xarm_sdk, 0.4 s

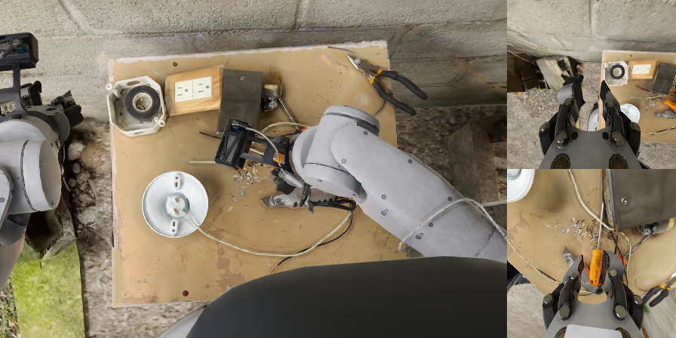R 361 -11 44, 10 28 -95, 94 -35 0, 32. L 440 307 185, 57 5 -82, 9 -100 0, 28. Camera 192 38 1065, 16 -1 -99, -4 -100 0
right.set_servo_cartesian([360.9, -11.3, 43.6, -179.8, -17.5, 69.5])
right.set_gripper_position(223)
left.set_servo_cartesian([440.0, 306.9, 185.4, 179.8, -35.2, 5.2])
left.set_gripper_position(194)

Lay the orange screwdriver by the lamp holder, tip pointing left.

right.set_servo_cartesian([367.2, -16.6, 26.4, -180.2, -17.0, 69.7])
right.set_gripper_position(222)
left.set_servo_cartesian([439.9, 306.7, 185.3, 179.8, -35.2, 5.2])
left.set_gripper_position(190)
